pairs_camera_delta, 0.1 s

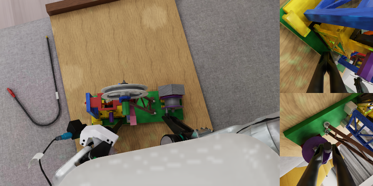R 68 60 703, -50 -46 73, -81 -5 -58, 13. L -49 77 746, 36 -46 81, 36 -73 -58, 0. Camera 781, 0 -20 -98

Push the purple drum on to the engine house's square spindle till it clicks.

R: position x=+1 y=-2 z=-1 rotation rx=+0.6 ry=+0.5 rz=+0.4 grip=+14 | L: position x=+0 y=+2 z=+2 rotation rx=-0.5 ry=-0.1 rz=+0.1
